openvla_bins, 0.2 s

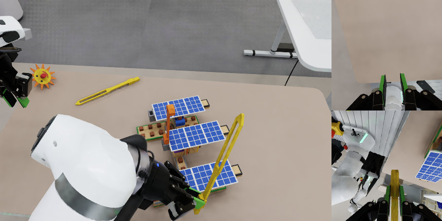R 66 194 546, 72 47 51, -19 -57 80, 19. L -377 -24 634, 0 63 78, 100 6 -5, 31. Camera 738, 0 -64 -77

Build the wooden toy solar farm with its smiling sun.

113 117 142 147 136 114 0 128 128 128 128 128 128 90
